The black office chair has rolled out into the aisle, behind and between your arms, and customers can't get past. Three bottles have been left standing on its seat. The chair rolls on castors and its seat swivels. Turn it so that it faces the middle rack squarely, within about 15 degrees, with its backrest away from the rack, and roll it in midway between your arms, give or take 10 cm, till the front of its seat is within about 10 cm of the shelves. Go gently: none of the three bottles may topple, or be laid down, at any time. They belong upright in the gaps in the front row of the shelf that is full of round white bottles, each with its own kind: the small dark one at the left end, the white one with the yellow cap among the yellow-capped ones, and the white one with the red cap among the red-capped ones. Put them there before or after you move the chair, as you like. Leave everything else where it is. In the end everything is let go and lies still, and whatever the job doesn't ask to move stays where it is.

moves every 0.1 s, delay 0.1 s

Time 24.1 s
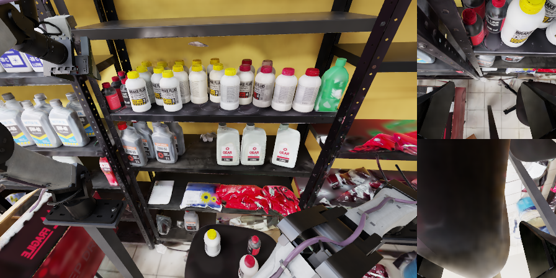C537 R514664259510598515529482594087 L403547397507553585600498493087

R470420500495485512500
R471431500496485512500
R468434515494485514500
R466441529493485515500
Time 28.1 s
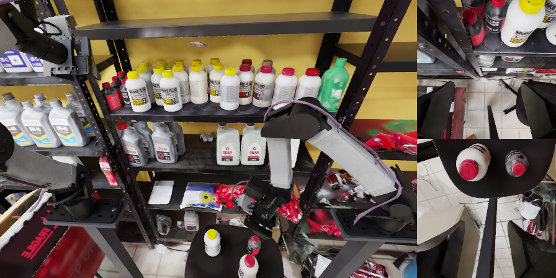C537 R548685340471596501538511592056 L403547397507553585600498493087

R458508547519484523500
R458510548520485523500
R458510549521485524500
R459508547521485523500
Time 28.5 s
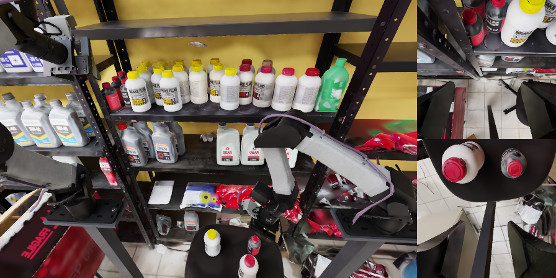C537 R552697342467594502538512592056 L403547397507553585600498493087

R463509544521485522500
R463508544521485521500
R462507545522485521500
R459497545521485520500
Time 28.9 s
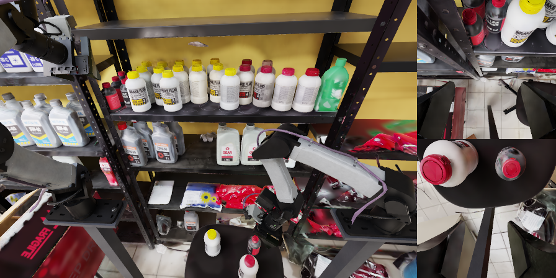C537 R557708343464593503539512591056 L403547397507553585600498493087

R458493544521485519500
R458490544522485519500
R460492543522485518500
R463491540521485517500
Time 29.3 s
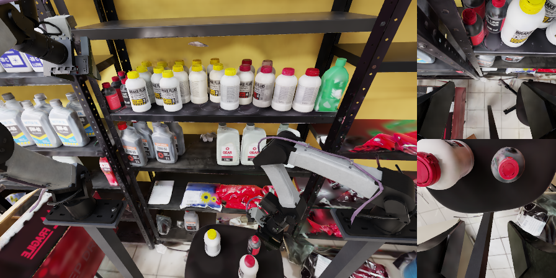C537 R558713343461592505539512591056 L403547397507553585600498493087

R462489541521485516500
R459487543521486517500
R458486544521486517500
R459486543521486516500
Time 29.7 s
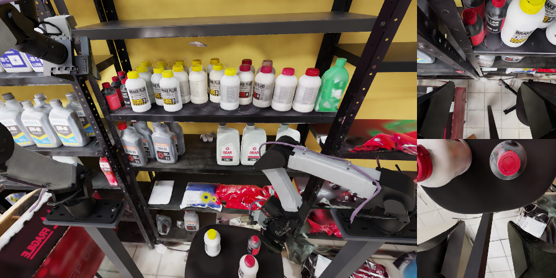C537 R560716343460592505539512591056 L403547397507553585600498493087

R460486542521485516500
R459485543521485515500
R458482544521486515500
R456480544521486515500
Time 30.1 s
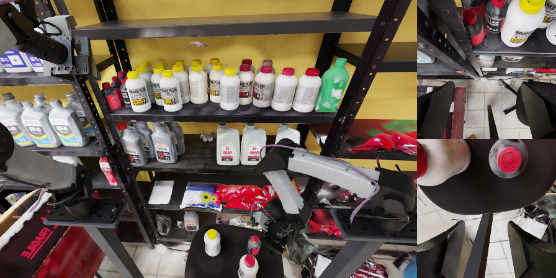C537 R561718342460591505539512591056 L403547397507553585600498493087

R456479544520486515500
R457480544520486515500
R457480543520486515500
R459480541519486514500
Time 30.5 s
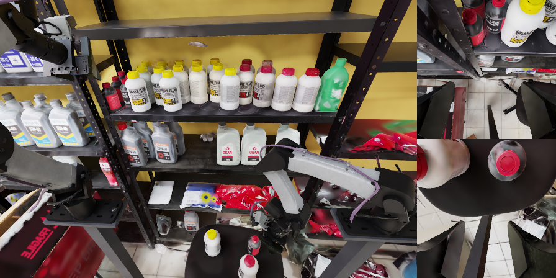C537 R559718344457590507537511592056 L403547397507553585600498493087

R464481536517488511500
R470483530515490509500
R479487523512492507500
R489493513508494504500
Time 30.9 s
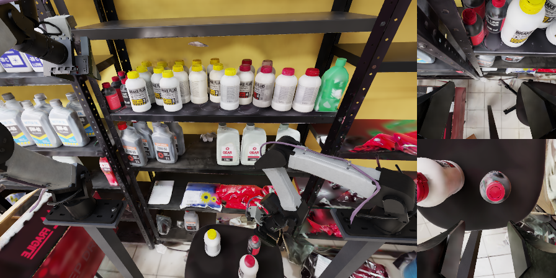C537 R551714351448585513530504595056 L403547397507553585600498493087

R497498505505495501500
R500500502502498500500
hold
R502501499
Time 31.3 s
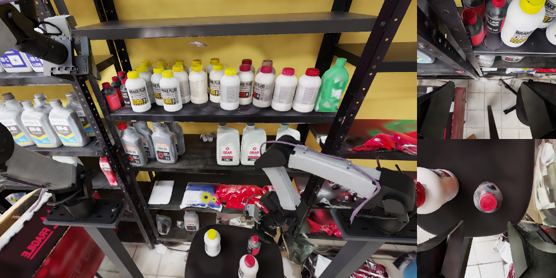C537 R550713353446583514526500597056 L403547397507553585600498493087

R502501498
R502501499
hold
R501501499
R501501498
R501501498
R501501498
R495509501
R490517503
R492518502
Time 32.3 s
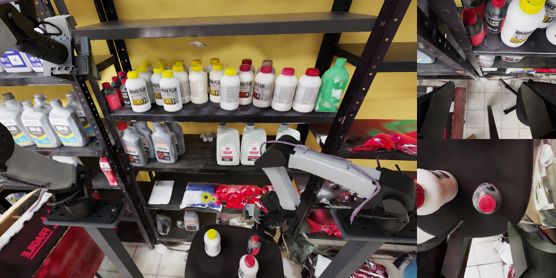C537 R546713356444581517526498596056 L403547397507553585600498493087

R503524493497500496500
R512529483494500493500
R516531480494500492500
R514529482494500493500
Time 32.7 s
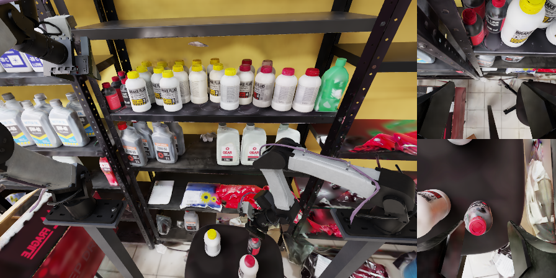C537 R542717359442580518526498596056 L403547397507553585600498493087

R515525484495501493500
R515523485496501493500
R516523484496501493500
R517520484496501493500
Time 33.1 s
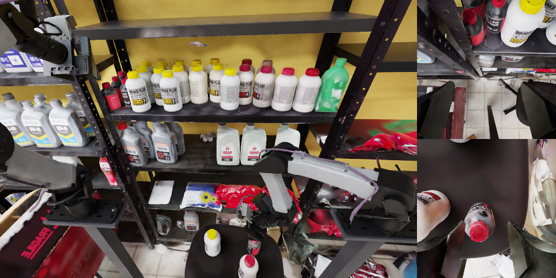C537 R542721359442580517526498597056 L403547397507553585600498493087

R518520485496501493500
R518521486496501493500
R517520487496501494500
R518518486496501494500
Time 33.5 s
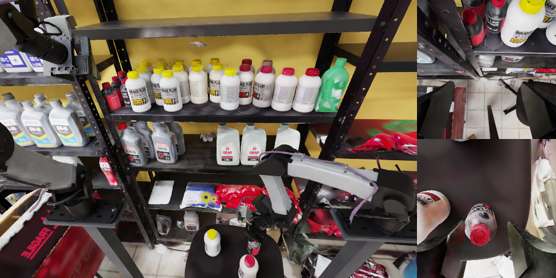C537 R541723358442580517526499597056 L403547397507553585600498493087

R519515485496501493500
R518514486496501494500
R517513487496501494500
R517513487497501494500
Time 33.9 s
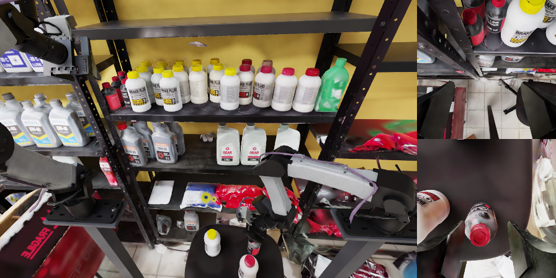C537 R542724358443580516526499597056 L403547397507553585600498493087

R516512488497501494500
R511508492498501496500
R504503497
hold
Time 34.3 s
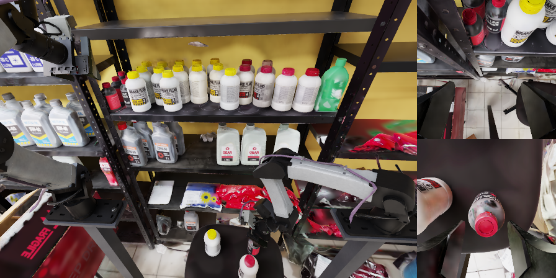C537 R547727354447584514527501596056 L403547397507553585600498493087

R498499502
R498499502
R499499501
hold
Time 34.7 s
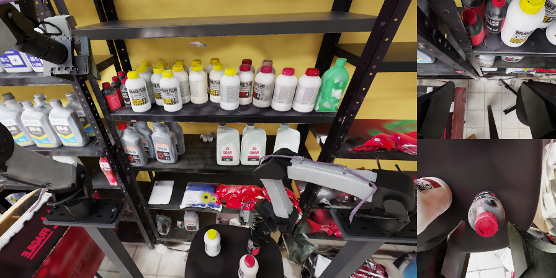C537 R546727355447584514527501596056 L403547397507553585600498493087

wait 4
R497500501500500500460
R496500502500500500460
R496500502500500500460
R496500502500500500472
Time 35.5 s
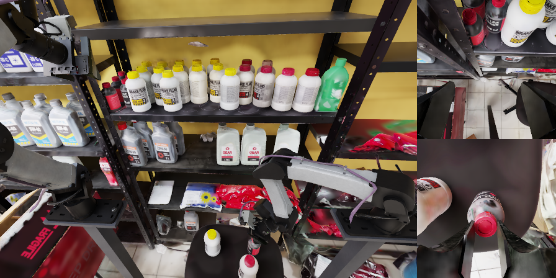C537 R546727355447584514527500596028 L403547397507553585600498493087

R495494502500500500472
R495489503500500500473
R494484503
R491478506
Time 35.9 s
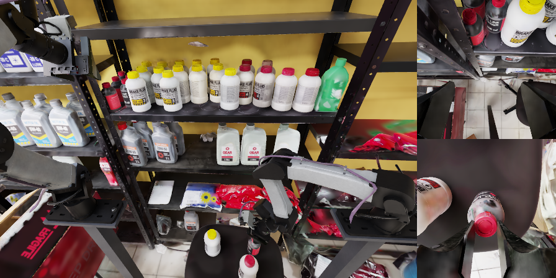C537 R546727354448584514527500596028 L403547397507553585600498493087

R490465507 L514506501501503500500
R487454510502500503490 L528513501503506500500
R483452513503500504490 L532515501504507500500
R481449515504500505490 L531512501506505499500
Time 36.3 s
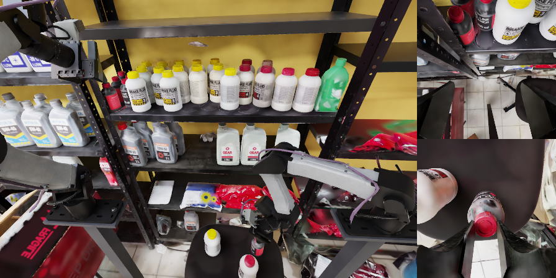C537 R548718353451586512527502596028 L412552396515555582599497484087

R482448514504499505490 L529507503509504499500
R486452511503499505490 L527506504509503499500
R486451511503499504490 L528507502509503499500
R487450510503499504490 L529506502510503498500
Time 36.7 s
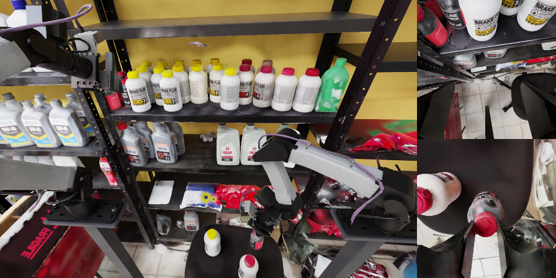C537 R547706354450585513527501596028 L423557395523552582597498474087

R489454508502499504490 L525505501509502498500
R489454508502499504490 L525505500509502497493
R490454507502498503490 L528505499510502497493
R492459505502498503490 L525504498509502497496
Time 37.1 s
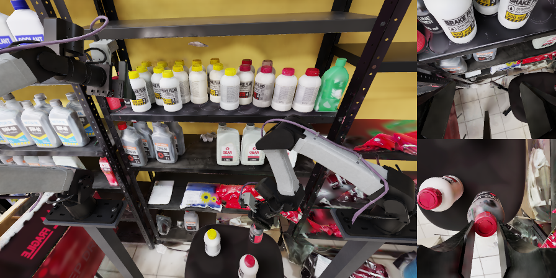C537 R546694355449585514527501596028 L434563392531548582594499465081

R492457505502496503490 L525504496509502496500
R491456504502495503490 L526503496509502496500
R493461502501495502490 L523503496509501496500
R492459502501493503490 L524504493508502495500
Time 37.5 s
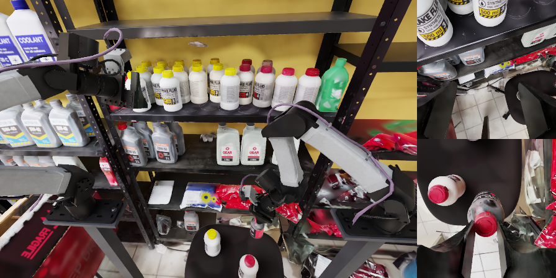C537 R545683355449585514526500596028 L444568388539545580590500456081

R492459501501491503490 L524505492509501494500
R493464499500491503490 L522502493508501494500
R493462497500490503490 L523503491508501494500
R494461495499488503490 L524503490508501494500
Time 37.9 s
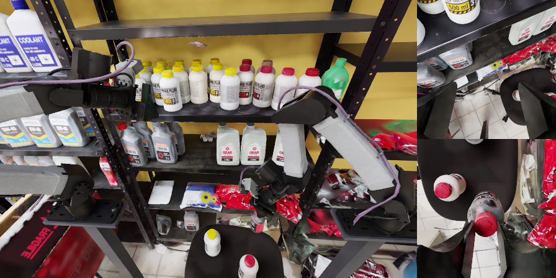C537 R545673355449585512522499598028 L452572384545542579587501450081

R495465495499489503490 L521503490507501494500
R493463496499488504490 L520504488507501493500
R494464494499487504490 L521503487508501492500
R497469493498488503490 L519502488507501492500
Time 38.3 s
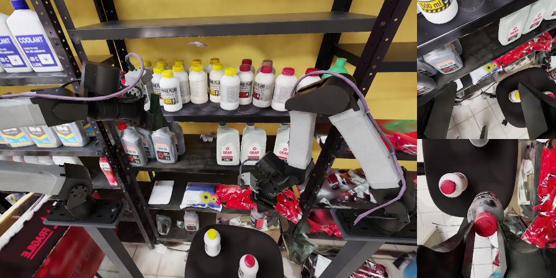C537 R544664355448585508513499599028 L461578377552538576582502443081

R496468492498487503490 L520503486507502492500
R496468492498486503490 L521503485507501491500
R496470492498487503490 L520504485506501492500
R494468494499486504490 L521505483505501492500
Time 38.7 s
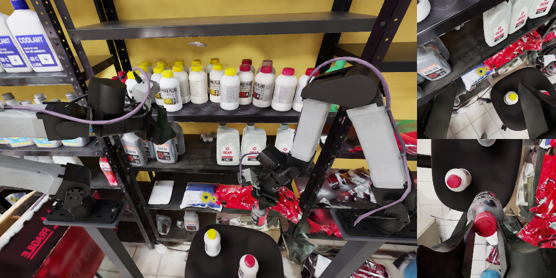C537 R544657353448586502504500600028 L468582369561533572576503435081

R494468494499485504490 L522505483505501491500
R493470495499486504490 L520508484505501492500
R490466496499485505490 L520511483504501492500
R487461498499485506490 L521509482505501491500
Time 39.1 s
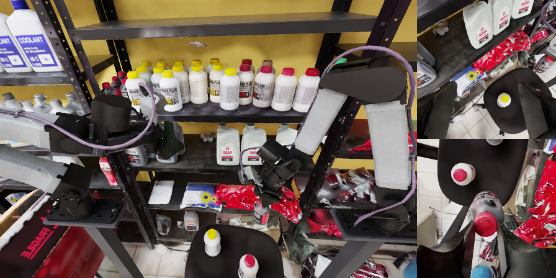C537 R545651351450587496493501600028 L475587362567529569571503430081

R485456498499484506490 L523508480504502490500
R484453498499483506490 L523508480504502490500
R485453496499483506490 L521504484503501489500
R487453493498483505490 L520502484503501489500
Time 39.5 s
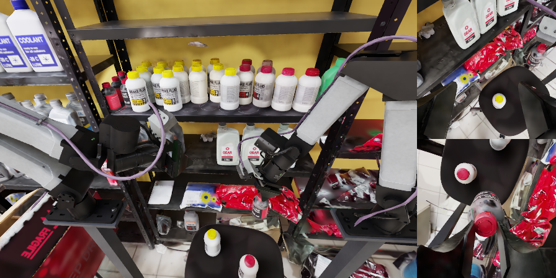C537 R542641351450586490481500598028 L483594353572526564565506424081

R487452491498483505490 L520500486503500488500
R486451491497483505490 L519501486503500489500
R483448490497483505490 L519502487502500490500
R481446490497483505490 L519501488502500490500
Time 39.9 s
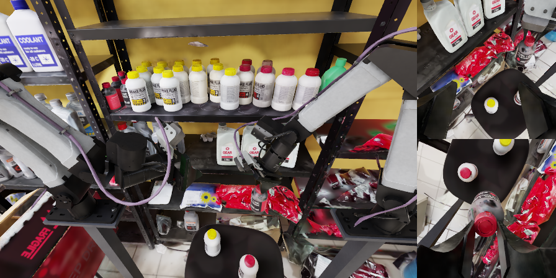C537 R540630351452586484469500595028 L489599347576522561561504421081

R480443489497484505490 L520502488502500490500
R480441488497485505490 L522502489503501490500
R486453488497488505490 L516496493502500491500
R487453488497489505490 L520492494502499490500
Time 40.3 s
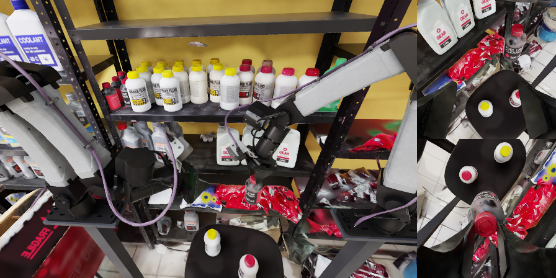C537 R533618351453586479458500591028 L494605343579520558559505419081

R486450488496489504490 L525491493502500489500
R486454489497490505490 L523495494502499492500
R482451490497490506490 L525497497502500492500
R485456489497490505490 L528495498502499491500
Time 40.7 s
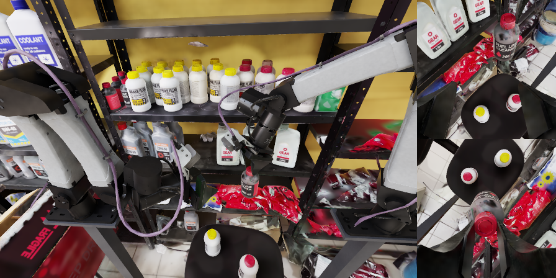C537 R530608351455586476452499588028 L500606341580516557558504418081

R488458488496491504490 L528498499502499492500
R489464489496491504490 L525498501502500494500
R493472488495492503490 L522496503501499494500
R494478488495493502490 L520496504501499495500
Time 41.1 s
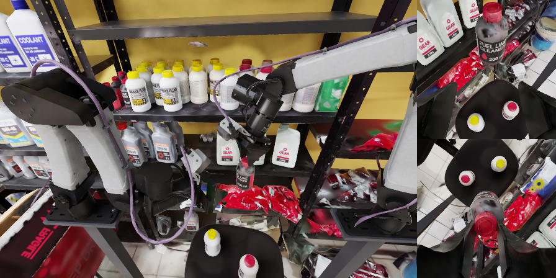C537 R527599350455586475448498585028 L508608340581512558558503418081

R494481489495494503490 L518499504501500496500
R493482490495494504490 L514500504501500497500
R493481491495495504490 L513501503
R491481492496495504490 L513500502
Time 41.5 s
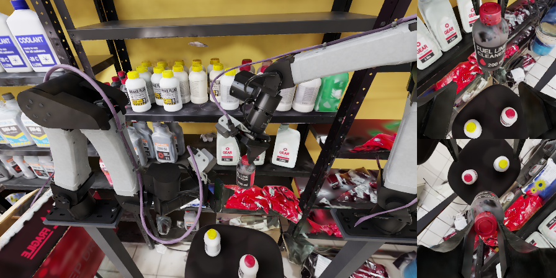C537 R526597350457586473446500584028 L512609341580510559559502419081

R491481492496495505490 L514500502
R492481491496495505490 L513501502
R493484491496495505490 L510501502
R494486492496495504490 L507500501
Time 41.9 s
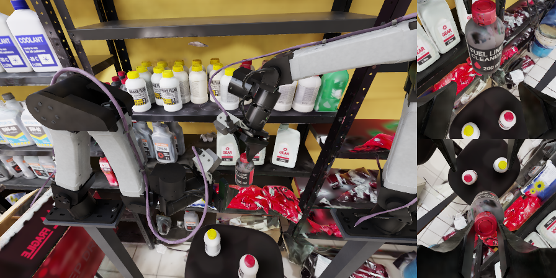C537 R525595350457586472445500583028 L514609342580510559559501419081

R494487492496496504490 L505499501
R494488492496496505490 L505499501
R494487492496496505490 L505499501
R494487492496496505490 L505499501
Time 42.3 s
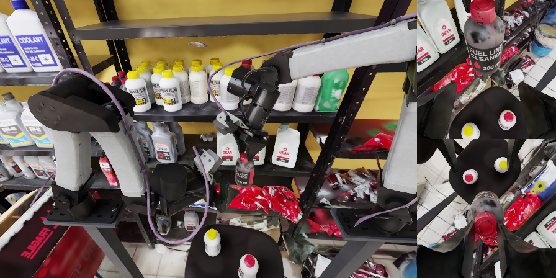C537 R525595349458586471444501583028 L515609342581510558559501419081

R494488493497497505490 L503499501
R496492495498498504490
R498496496
R499497498
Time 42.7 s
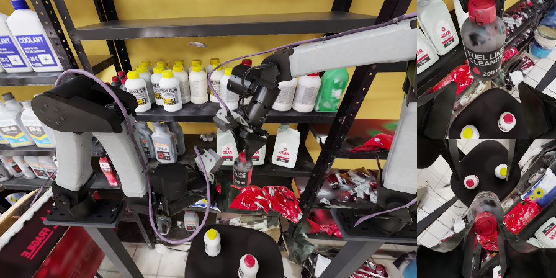C537 R524592348456584467442501581028 L516609342581508558558501419081

R500497500
R500497500
R501498501
R501498501
R501498501
R501498501
R501498501
R501498501
R501498501
hold
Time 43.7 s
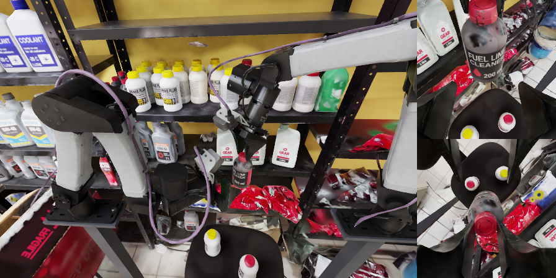C537 R524592347455583467442501581028 L516609342581508558558501419081

hold
hold
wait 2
L506500507
L512498514499500502500
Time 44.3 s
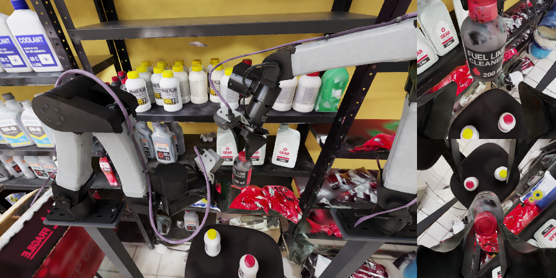C537 R524591347455583467442500581028 L516609342581508558558501419081

L511499512
L512503510500501503500
L511505505501502504500
L511506505501502503500
